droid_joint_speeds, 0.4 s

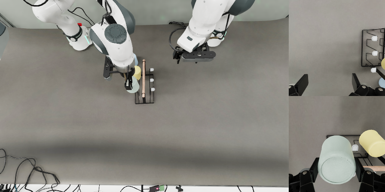R joints 48 20 -5 -98 1 117 134, 465 -68 243, 0 1 -100, -100 1 0, 67. L joints 38 -27 -67 -121 -25 108 -17, 402 219 330, 0 1 -100, 0 -100 -1, 85. Camera 798 34 936, -34 -4 -94, 0 100 -4

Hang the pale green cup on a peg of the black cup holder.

[0.01, -0.01, -0.01, -0.02, 0.00, 0.02, -0.01, 0.70, 0.00, 0.00, 0.00, 0.00, 0.00, 0.00, 0.00, 0.04]
